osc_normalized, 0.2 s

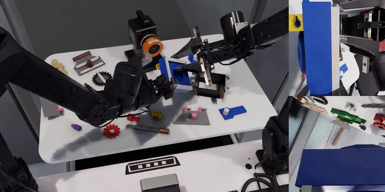R 294 -121 153, 15 94 -32, -90 0 -43, 28. L 220 -82 136, 49 -77 -41, -34 -60 72, 31. Camera -271 78 698, 64 -12 -76, -19 -98 0

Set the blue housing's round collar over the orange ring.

[-0.005, 0.008, -0.001, 0.000, 0.000, 0.000, 0.65, 0.000, 0.000, -0.001, 0.000, 0.000, 0.000, 0.56]
